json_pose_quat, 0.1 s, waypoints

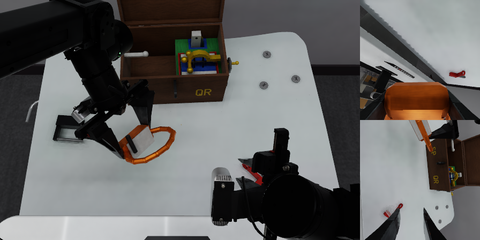R 137 -106 215, 58 39 -71, 79 -9 60, 30. L 220 78 154, -56 -32 -76, 74 -61 -29, 72. Camera 5 2 691, 43 -2 -90, -5 -100 0
{"right": {"position": [0.137, -0.106, 0.215], "rotation": [0.082, 0.636, 0.671, 0.372], "gripper": 0.030}, "left": {"position": [0.220, 0.078, 0.154], "rotation": [0.008, 0.827, 0.444, -0.344], "gripper": 0.072}}

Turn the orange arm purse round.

{"right": {"position": [0.130, -0.084, 0.211], "rotation": [0.110, 0.580, 0.719, 0.367]}, "left": {"position": [0.196, 0.036, 0.122], "rotation": [-0.005, 0.803, 0.457, -0.382], "gripper": 0.061}}
